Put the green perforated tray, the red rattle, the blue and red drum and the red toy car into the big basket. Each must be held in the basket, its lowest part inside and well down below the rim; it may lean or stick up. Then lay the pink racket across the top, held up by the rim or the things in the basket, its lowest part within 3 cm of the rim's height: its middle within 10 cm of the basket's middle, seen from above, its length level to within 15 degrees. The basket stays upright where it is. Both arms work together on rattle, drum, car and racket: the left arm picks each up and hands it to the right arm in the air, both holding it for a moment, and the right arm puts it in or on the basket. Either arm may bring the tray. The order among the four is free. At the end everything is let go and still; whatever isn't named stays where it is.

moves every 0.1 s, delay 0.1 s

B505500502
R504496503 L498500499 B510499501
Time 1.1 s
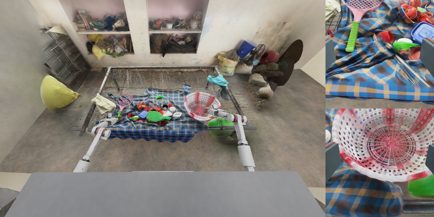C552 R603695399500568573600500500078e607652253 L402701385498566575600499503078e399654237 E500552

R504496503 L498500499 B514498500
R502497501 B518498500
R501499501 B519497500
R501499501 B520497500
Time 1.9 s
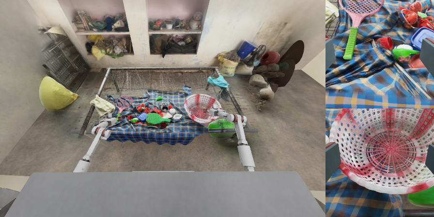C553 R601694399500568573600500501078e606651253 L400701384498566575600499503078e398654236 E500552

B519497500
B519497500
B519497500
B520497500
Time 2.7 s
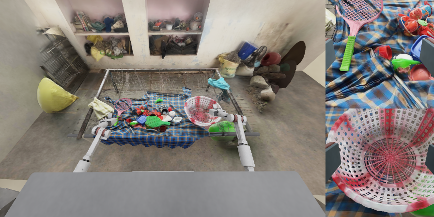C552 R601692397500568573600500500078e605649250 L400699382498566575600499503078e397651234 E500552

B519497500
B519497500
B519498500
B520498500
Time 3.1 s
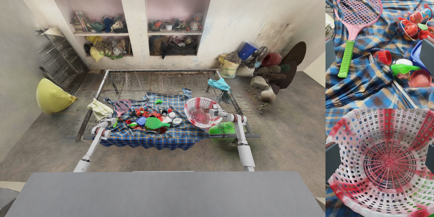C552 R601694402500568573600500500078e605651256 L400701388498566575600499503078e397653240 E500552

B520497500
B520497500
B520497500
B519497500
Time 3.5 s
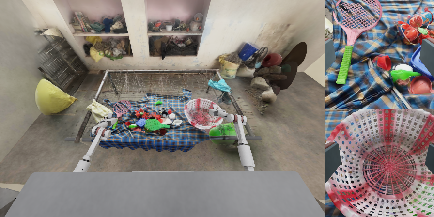C552 R599694402500568573600500500078e602651256 L398700388499566575600499503078e395653240 E500552

B519497500
B519497500
B519497500
B520497500
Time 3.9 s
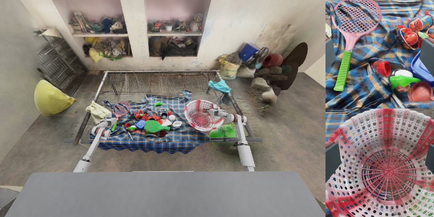C552 R603690401499568573600500501078e609647255 L403697385498566575600499504078e401649237 E500552

B520497500
B520497500
B520497500
B519497500
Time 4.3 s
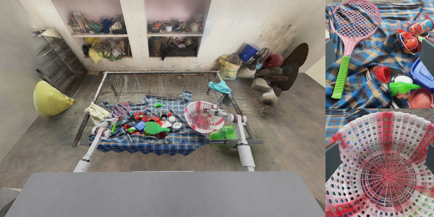C551 R599692406499568573600500501078e604649259 L398698389498566575600499504078e396651241 E500552

B519497500
B519497500
B519497500
B520497500
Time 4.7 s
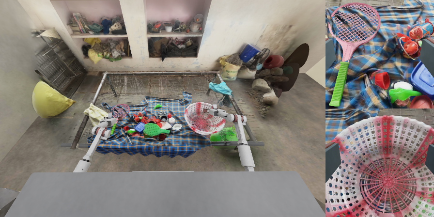C553 R604694399501568573600500499078e606650252 L403700386499566575600499502078e398653238 E500552

B520497500
B520497500
B520497500
B519497500
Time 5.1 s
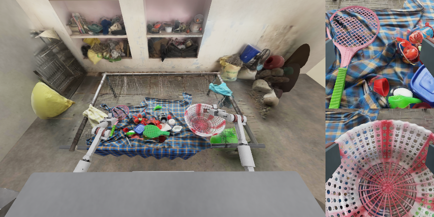C552 R601694401500568573600500501078e606651255 L401701385498566575600499503078e398653237 E500552

B519497500
B519497500
B519497500
B520497500
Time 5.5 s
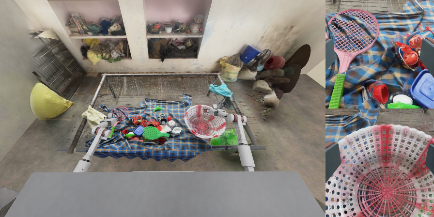C552 R601695402500568573600500501078e606652256 L401702387498566575600499503078e398655238 E500552

B520497500
B520497500
B520497500
B519497500
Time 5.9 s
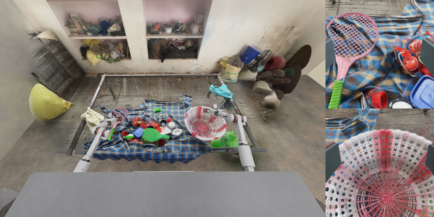C552 R600696401499568573600500502078e606653255 L399702384497566575600499504078e398655236 E500552

B519497500
B519497500
B519497500
B520497500
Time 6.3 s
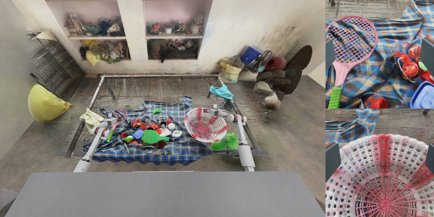C553 R599694399501568573600500499078e601650252 L398700386499566575600499502078e393653238 E500552

B520497500
B515498500
B510498500
B505499500
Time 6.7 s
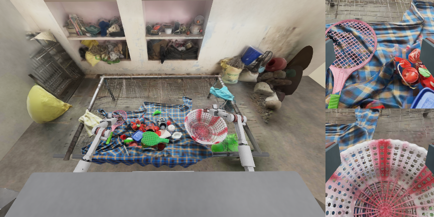C552 R603695401501568573600500500078e606652255 L402701388499566575600499502078e398654240 E500552

hold
hold
hold
R494499497499497500500 L504499503499503501500
R487498494498495499500 L507497505498506501500
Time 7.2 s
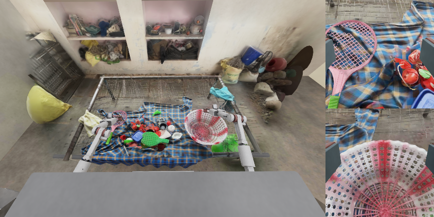C553 R607695396500568573600500501078e611652250 L406702382499567574600500502078e402654235 E500552

R474494490497490498500 L513493510496512502500
R462491485496486498500 L519491513495517504500
R452489481495482497500 L523486518494521506500
R445488479495479496500 L527486520492524506500
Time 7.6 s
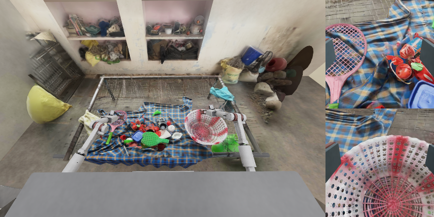C553 R594692391489573568598497518078e613651251 L413699386511572569598503482078e389650245 E500552

R443487479495479496500 L527483523492525506500
R443487478494479497500 L526483522493525506500
R443486478494479497500 L527483522493524505500
R444486479494479496500 L527484522492524505500
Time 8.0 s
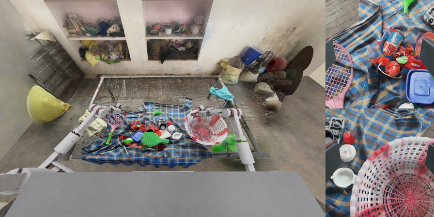C553 R570687381474579555587495548078e613650256 L426694393527581551584506446078e376638270 E500552

R443486479494478496500 L528483524492525506500
R442485479494479497500 L528482524493524506500
R442486479494479497500 L526483521494521504500
R442486479494478497500 L523486518494518503500
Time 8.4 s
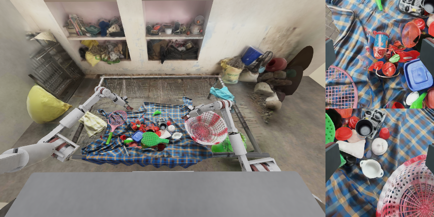C553 R546682371463585537567497574078e608647267 L437689401535589529559503419078e378623295 E500552

R442486479494479497500 L517490513496513503500
R442486478495479497500 L512491510498508502500
R441486478495478497500 L505496504499504501500
R442486478494478496500 L502498501
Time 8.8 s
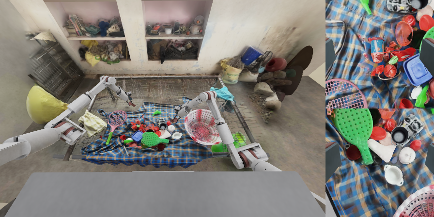C553 R522677361459590516540502592078e597641280 L443686406536591518544500410078e386612308 E500552

R448486481494481497500
R454488483495484498500
R468492488497489498500
R479494492498492499500
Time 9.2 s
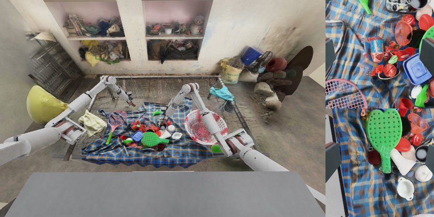C553 R502672353461592498515509598078e584633291 L443686406536592518544500410078e386612309 E500552

R490497496499496499500
R498499499
hold
hold
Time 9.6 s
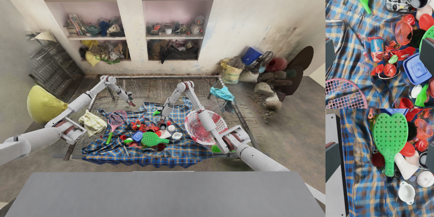C553 R498671351462592495510510599078e580631293 L443685406536592518543500410078e386612309 E500552

hold
R500507500e500508499 L500507500e501507501
R500514500e500515499 L500514500e501513501
R499518500e501519499 L500519500e501518501
R500518500e501519500 L500518500e501518501
R500519500e501519499 L501518500e500518501
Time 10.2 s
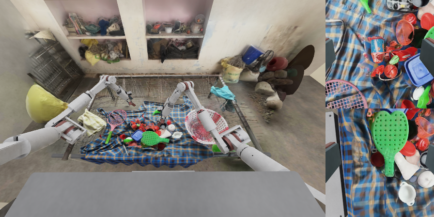C552 R493671353462592495510510599078e575631295 L438685408536592518543501410078e381612311 E500552

R500519500e501519499 L500518500e500517501
R500518500e501519499 L500518500e500518500
R500518500e501519499 L500519500e501518500
R500518500e501519499 L500519500e501518500
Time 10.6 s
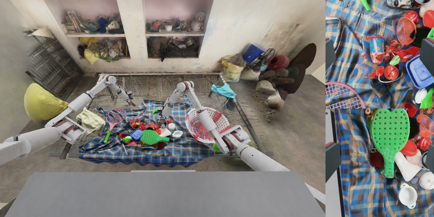C552 R491673354462592495509510599078e572632297 L435687408536592518544500410078e379613310 E500552

R500518500e501519499 L499518500e500518500
R500519500e501519499 L500518500e500518501
R500519500e501519499 L500518500e500518500
R500518500e501519499 L500518500e500518500
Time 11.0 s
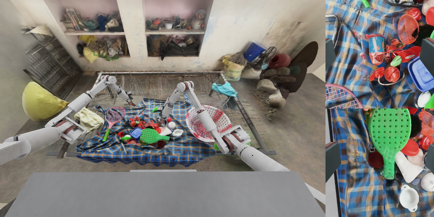C552 R492672356462592495509510599078e574631298 L437686410536592518544500410078e380612313 E500552

R500518500e500519499 L500518500e500518500
R500518500e501519499 L500519500e500518500
R500518500e501519499 L500519500e500518500
R500518500e501519499 L499518500e500518500
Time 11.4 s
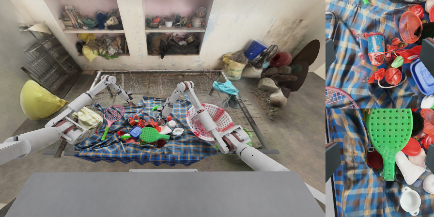C552 R490673355462592495511510599078e571632296 L436686410536592517542500409078e378613313 E500552

R500518500e501519499 L499518500e500518500
R500519500e501519499 L500518500e500518500
R501518500e501519499 L500518500e500518500
R501518500e501519499 L500518500e501518500
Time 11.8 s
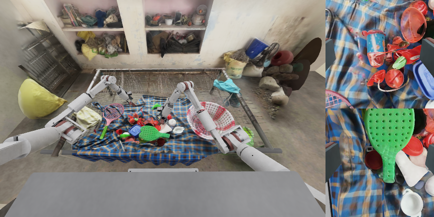C553 R494673348462592495510510599078e575632291 L439686402536592518544501410078e382613305 E500552

R500519500e501519499 L500518500e500518500
R500519500e501519499 L500518500e500518500
R500518500e500519499 L499519500e500518500
R500518500e500519499 L500519500e500518500
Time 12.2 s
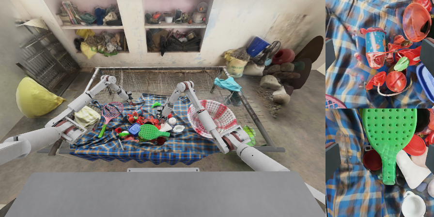C552 R493674349462592495510510599078e575634291 L438688403536592518544501410078e382615305 E500552

R500518500e501519500 L500518500e500518501
R500518500e501519500 L500518500e500518500
R500518500e501519499 L500518500e500518500
R500518500e501519499 L500518500e501518500
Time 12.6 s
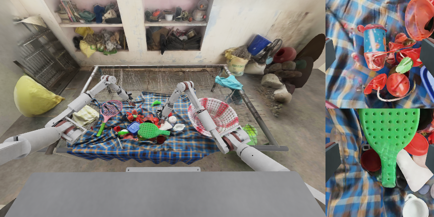C552 R491671357462592495510510599078e572630298 L436684411536592518543501410078e379611314 E500552

R500518500e501519499 L499519500e500518500
R500513500e501513499 L500512500e500512500
R500507500e501507499 L500506500e500506500
R500503500e501504499 L500503501e500503501
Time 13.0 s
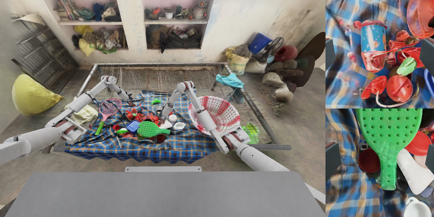C552 R494675354462592495510509599078e576635296 L440690408536592517543500410078e382616312 E500552

R500503500e500505500 L500503500e500504501
R500503500e500506500 L500503500e499505500
R500503500e501506501 L500503500e498505501
R500504500e501505500 L499504500e499504500
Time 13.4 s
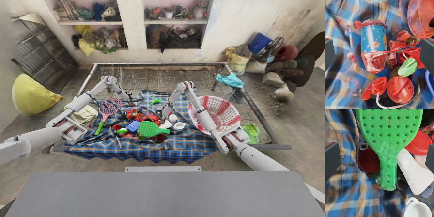C552 R493673354462592495510510599078e575632296 L439687408536592518543500410078e382613310 E500552

R500503500e501504499 L500503500e500503500
R500503500e500505499 L500503500e500504500
R500503500e500505500 L500503500e499504501
R500503500e501506500 L500503500e499505501
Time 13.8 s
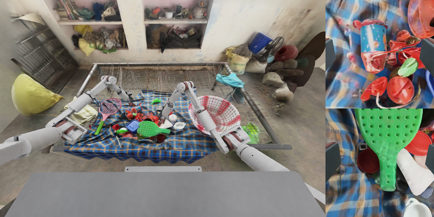C552 R493673354462592495510509599078e575632296 L439687408536592518543500410078e382613310 E500552

R500503500e501507501 L500503500e498505501
R500504500e501506500 L500504500e499504500
R500503500e501504499 L499504500e500503500
R500503500e501505500 L500503500e500504500
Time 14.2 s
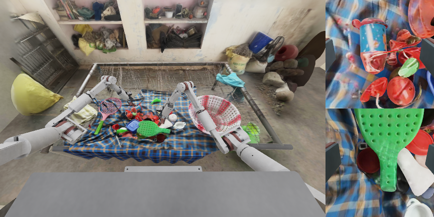C552 R489667357462592495510510599078e570626299 L433681411536592518543500410078e377608313 E500552

R500503500e501506500 L500503500e499504501
R501503500e501506500 L500503500e499505501
R500503500e501505499 L499504500e500504500
R500502500e500504499 L500503500e500503500
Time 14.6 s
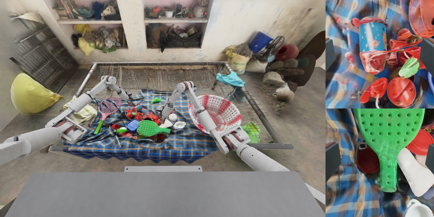C552 R489667357462592495510510599078e570626299 L433681411536592518543500410078e377608313 E500552

R500502500e500504499 Le500502500
Re501503500 Le499502501
Re501503500 Le499502501
Re501503500 Le499502500
Re501503500 Le499502501
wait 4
R503505500500500501481
R507510500500500501481
R515521500500499501486
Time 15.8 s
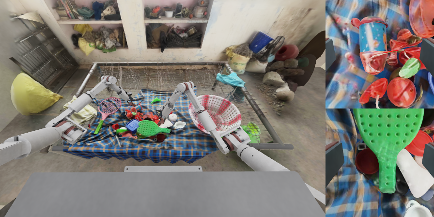C552 R489668357462592495509509599067e571627298 L434682411536592518544500410078e377608313 E500552

R520528500500498502500
R526536500500498503500
R529542500500498503500
R523545499500498502500
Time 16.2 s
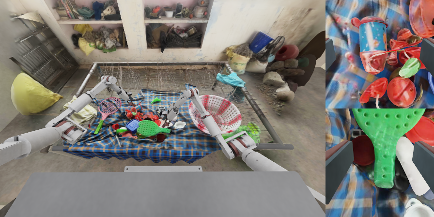C552 R497680357458591494505508600058e578632294 L434682411536592518544500410078e377608313 E500552

R515545498
R504541497499499501500
R496538497
R491530498
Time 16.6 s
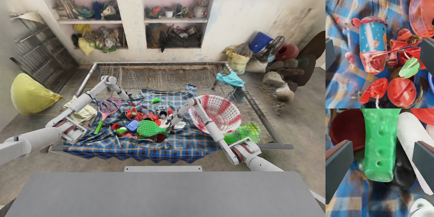C552 R502698358456590494504509600058e582636289 L434682411536592518544500410078e377608313 E500552

R490524497
R492515498
R496509498
R498504499500500500460
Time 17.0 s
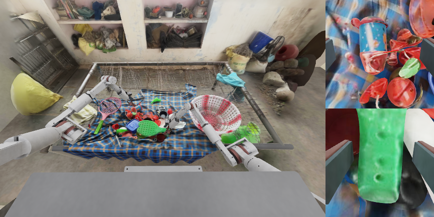C552 R499706357456589493504509600058e580636288 L434682411536592518544500410078e377608313 E500552

R499502499500500500460
R500501500500500500460
R500501500500500500460
R500501500500500500460
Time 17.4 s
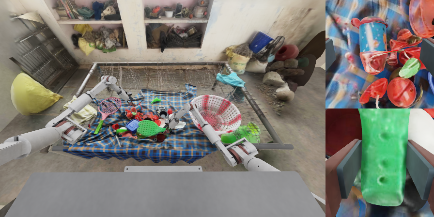C552 R498707357456589493504509600041e580636287 L434682411536592518544500410078e377608313 E500552

R500501500500500500460
hold
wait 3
R500496500 L499505500500499500488
R500492500 L499509501500499500488
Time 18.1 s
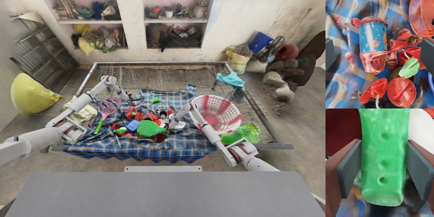C552 R498707357456590493504509600041e580636287 L434682411536592518544500410077e377608313 E500552

R503484501 L498518502499499499491
R506477501501501500490 L498525503
R513467502501504499490 L499530503
R519460501501505498490 L501533503
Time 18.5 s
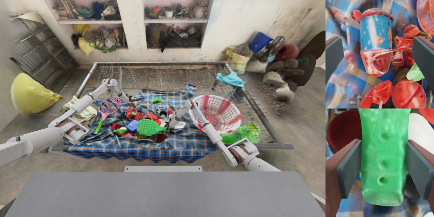C552 R500699356457590494505509599041e582636288 L432690412536591518545500411066e380608314 E500552

R527456503502506498490 L502531503500499500500
R533453503502508498490 L504528503
R540457505502508497490 L505521503
R544462506502508497490 L506515502
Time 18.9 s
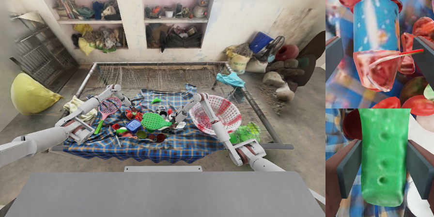C552 R512680356459591499515507599041e589636288 L433703413536591518546499411066e386609315 E500552

R550470509501507498490 L505509502
R553477511501506498490 L503506501
R558487514501506498490 L501503501500500500460
R561494515501505498490 L500502500500500500460
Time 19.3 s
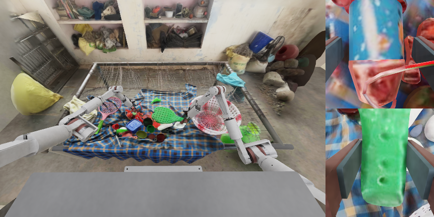C552 R533669360463593504525506597041e600635289 L435706414536592518546499411061e390608316 E500552

R564498515501505498490 L501501500500500500460
R563499515501505499490 L501500500500500500460
R564500515501505499490 L500500500500500500460
R564500515501505498490 L499501500500500500460
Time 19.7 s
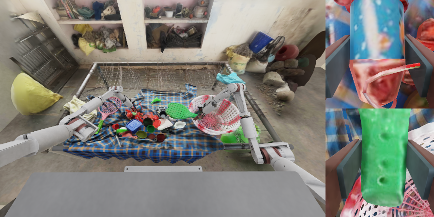C552 R558667366465593508531503595041e614633288 L435706414536591518546499411048e390608317 E500552

R564499515500504498490
R564499515500504499490
R563500516501505499490
R563501515501505498490
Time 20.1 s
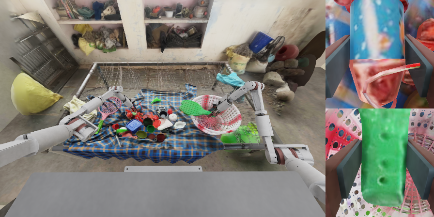C552 R585668373468594510537502593041e626629287 L435706414536591518546499411048e390608317 E500552

R556509512500504499490
R549516509500503499490
R539527505
R533535502500502500490
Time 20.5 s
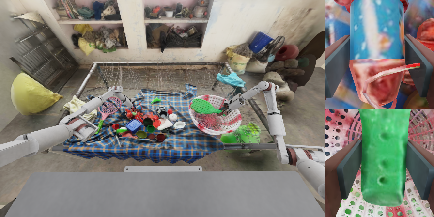C552 R607673378470594513541501591041e635625285 L435706414536591518546499411048e390608317 E500552

R524544499
R517550497
R512547496
R509543496
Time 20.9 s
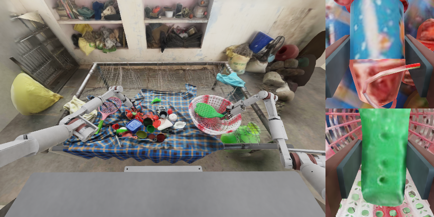C552 R617690379470594514543500590041e636627281 L435706414536591518546499411048e390608317 E500552

R505533498
R502525498
R500515499
R500509499
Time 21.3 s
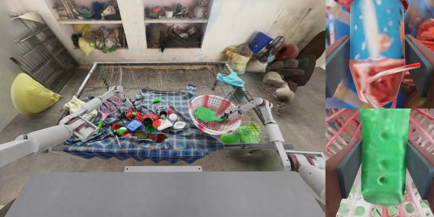C552 R619703378470594514543500590041e635629280 L435706414536591518546499411048e390608317 E500552

R500505500
hold
hold
hold
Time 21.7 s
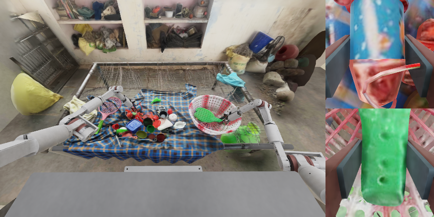C552 R619704378470594514543501590041e635629280 L435706414536591518546499411048e390608317 E500552

hold
R500500500500500500517 L503498502
R500500500500500500517 L507496503
R500501500500500500515 L512489505
R500501500500500500505 L514483507
R501496500 L518474506
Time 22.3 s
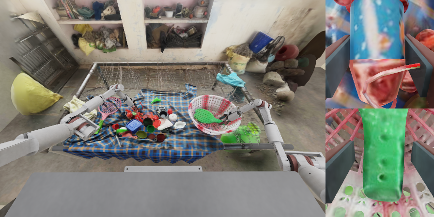C552 R619704378470594514543501590056e635629280 L438703415536591518546499411048e391606318 E500552

R501492500 L520466503501501500490
R501483499 L525464494503504499490
R501477498 L529465485503506498490
R492471499501498501523 L537471476504508498490
